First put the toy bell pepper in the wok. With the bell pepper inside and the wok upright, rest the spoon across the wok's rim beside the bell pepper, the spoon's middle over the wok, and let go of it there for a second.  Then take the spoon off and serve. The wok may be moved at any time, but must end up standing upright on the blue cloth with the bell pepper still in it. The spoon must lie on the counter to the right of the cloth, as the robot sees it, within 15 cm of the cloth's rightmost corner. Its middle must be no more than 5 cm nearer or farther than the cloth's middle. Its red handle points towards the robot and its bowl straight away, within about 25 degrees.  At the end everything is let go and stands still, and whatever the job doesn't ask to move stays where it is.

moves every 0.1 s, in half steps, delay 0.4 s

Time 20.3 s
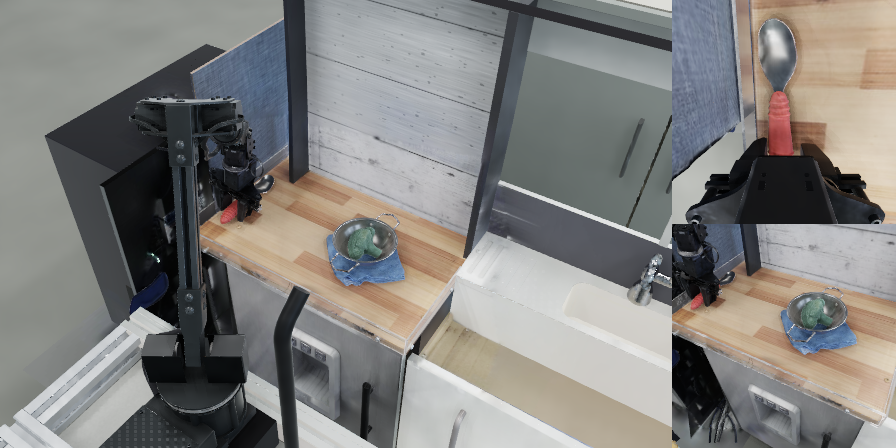C543 R457679451488599508417486554030

hold
hold
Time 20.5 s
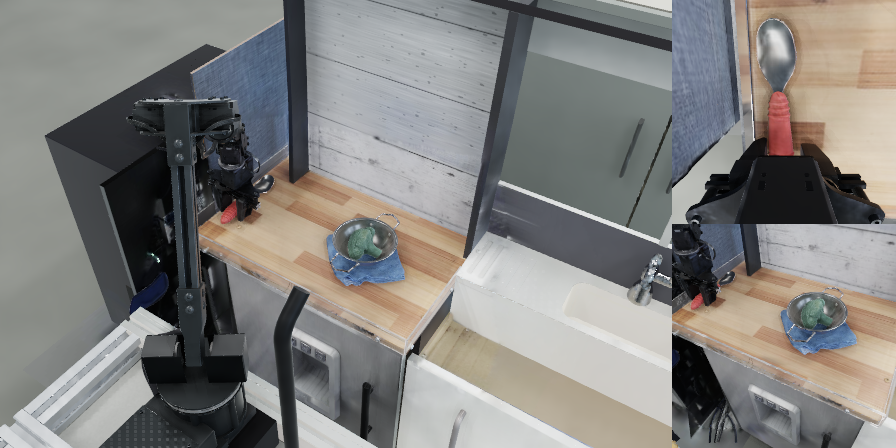C543 R458679450495600503416494554030

hold
hold
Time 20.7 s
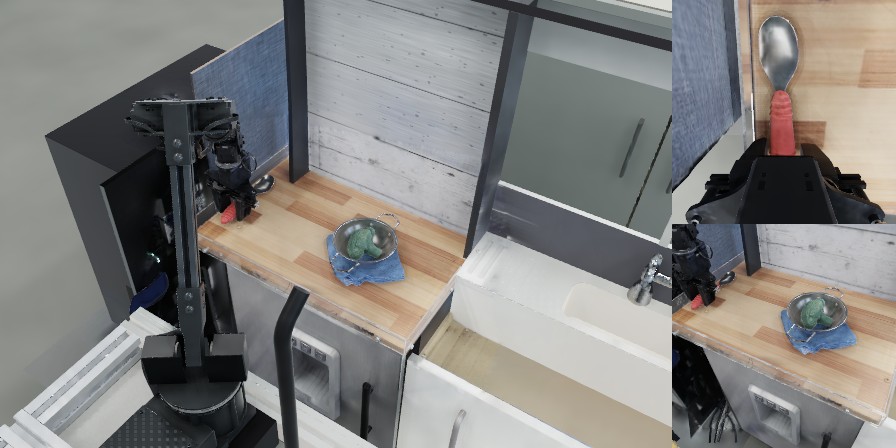C543 R457680450497600501415497553030

hold
hold
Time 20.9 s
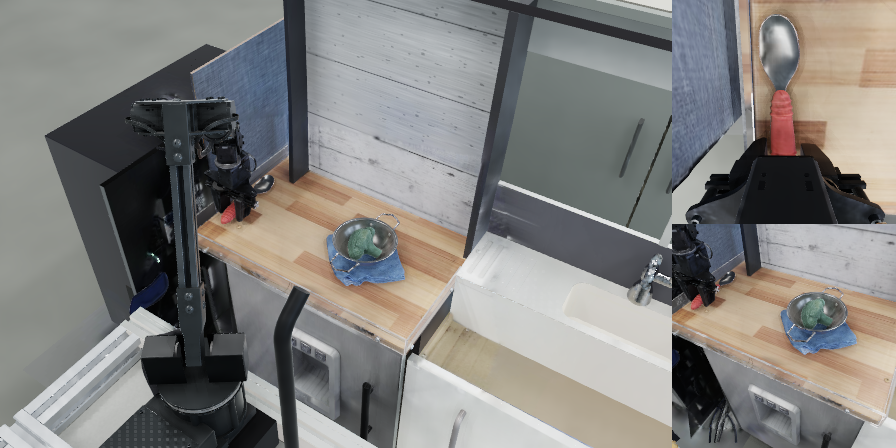C543 R457680450497600501415497553030

hold
R502500499500500500470
